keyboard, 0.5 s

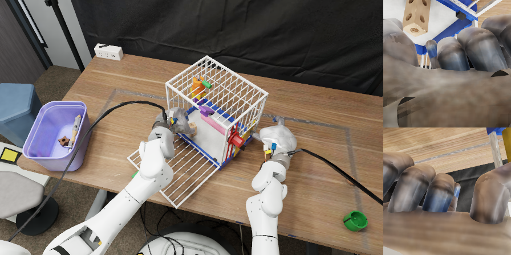R 276 802 584, -30 67 68, -90 5 -44, 87, tips -57 -122 218, -64 -227 219, -19 -163 137, 1 -168 131, 22 -172 125. L -12 791 597, 42 89 19, -43 1 90, 41, tips -45 137 216, -46 199 218, -11 152 137, 10 155 132, 31 158 127. Camera 880, 0 80 60, 100 0 0

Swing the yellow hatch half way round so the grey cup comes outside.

R> a17 w13 i7 q8 j4 z2 L> a59 r41 s40 z19 thumb -3 -6 0 index -3 8 0
